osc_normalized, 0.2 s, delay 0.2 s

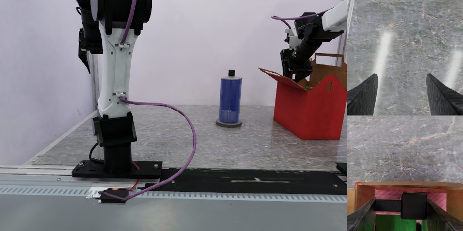R 472 -252 169, 80 3 -60, 6 -100 2, 44. L 259 424 228, 62 17 -77, 25 -97 -1, 44. Camera -551 157 300, 96 4 -26, 4 -100 0

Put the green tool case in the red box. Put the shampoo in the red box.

[-0.002, 0.000, -0.036, -0.003, -0.007, -0.007, 1.00, 0.000, 0.000, 0.000, 0.000, 0.000, 0.000, -0.03]
